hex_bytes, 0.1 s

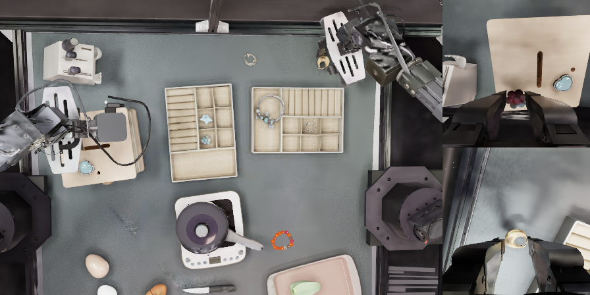R 300 838 140, 3 100 -5, 35 -6 -93, 27. L -228 721 -16, -2 100 -2, 8 -2 -100, 22. Camera 868, 7 99 -7, 100 -7 0

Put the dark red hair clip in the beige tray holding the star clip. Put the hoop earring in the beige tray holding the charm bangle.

7F98007D78038027EFFFF800800800800800800FFF
